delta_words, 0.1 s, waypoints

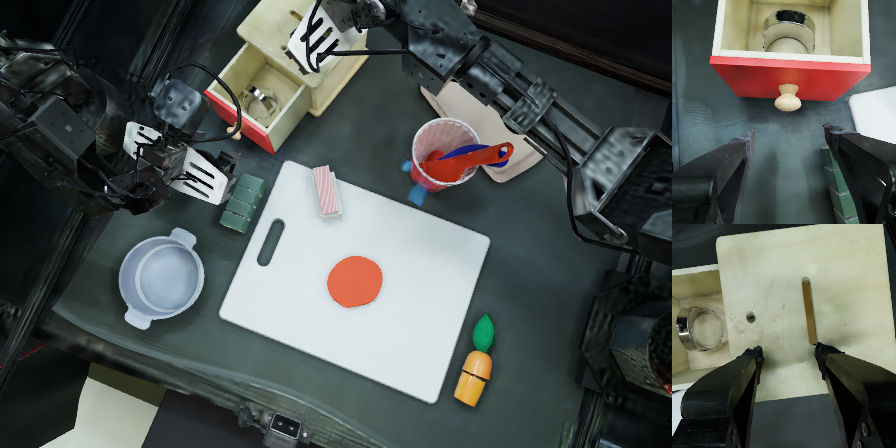R -22 565 350, -38 86 34, 68 0 73, 36. L -167 618 209, 35 76 54, 86 -3 -51, 53. Camera 697, 1 99 15, 100 -1 0

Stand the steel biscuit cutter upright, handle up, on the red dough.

R left 46 up 16 near 38 tipaway 7 ccw 3 tipleft 8 open 1 L left 5 up 7 near 11 tipnear 7 ccw 7 tipleft 1 open 1
